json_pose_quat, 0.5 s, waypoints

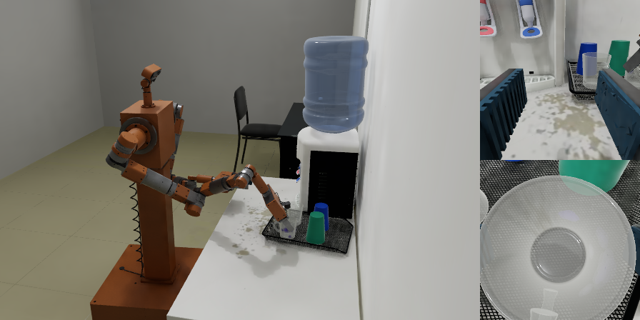R 668 -325 71, 55 12 -83, 21 -98 0, 87. L 475 -57 118, 97 -23 2, -23 -97 0, 46. Base. Camera 641 -1914 922, -10 93 -34, 99 11 0
{"right": {"position": [0.668, -0.325, 0.071], "rotation": [0.032, -0.951, -0.100, -0.290], "gripper": 0.087}, "left": {"position": [0.475, -0.057, 0.118], "rotation": [0.083, 0.695, -0.080, 0.710], "gripper": 0.046}, "base": [0.000, 0.000, 0.000]}

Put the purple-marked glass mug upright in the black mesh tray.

{"right": {"position": [0.644, -0.326, 0.125], "rotation": [0.022, -0.948, -0.085, -0.305], "gripper": 0.088}}
